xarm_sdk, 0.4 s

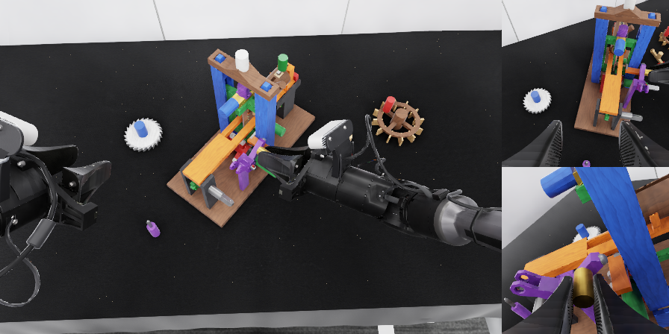R 322 -33 130, 53 81 -24, 67 -58 -46, 14. L 230 185 296, 68 -39 -62, -48 -88 2, 41. Camera 2 -3 704, 47 0 -88, -4 -100 -2
right.set_servo_cartesian([322.3, -32.7, 129.7, -117.6, -58.5, -9.3])
right.set_gripper_position(115)
left.set_servo_cartesian([230.4, 184.9, 296.0, 178.0, -51.8, -27.1])
left.set_gripper_position(350)

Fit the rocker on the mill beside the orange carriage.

right.set_servo_cartesian([324.8, -34.5, 120.8, -104.3, -41.0, -18.8])
right.set_gripper_position(0)
left.set_servo_cartesian([230.4, 184.9, 296.0, 178.2, -51.8, -27.2])
